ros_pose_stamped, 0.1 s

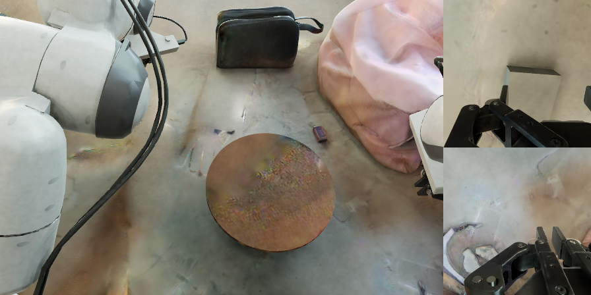R 349 -398 221, 0 2 -100, 99 13 1, 14. L 652 295 79, -15 20 -97, -66 71 25, 88. Camera -14 -1 859, 53 1 -85, 11 -99 6
right_pose: {position: {x: 0.3491, y: -0.3977, z: 0.2215}, orientation: {x: -0.659, y: -0.752, z: -0.009, w: 0.005}}
right_gripper: {position: 0.0144}
left_pose: {position: {x: 0.6520, y: 0.2955, z: 0.0791}, orientation: {x: 0.362, y: -0.923, z: -0.124, w: 0.035}}
left_gripper: {position: 0.0876}

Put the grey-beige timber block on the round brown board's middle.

right_pose: {position: {x: 0.3491, y: -0.3977, z: 0.2215}, orientation: {x: -0.660, y: -0.752, z: -0.009, w: 0.006}}
right_gripper: {position: 0.0141}
left_pose: {position: {x: 0.7031, y: 0.3170, z: 0.0528}, orientation: {x: 0.290, y: -0.945, z: -0.142, w: 0.046}}
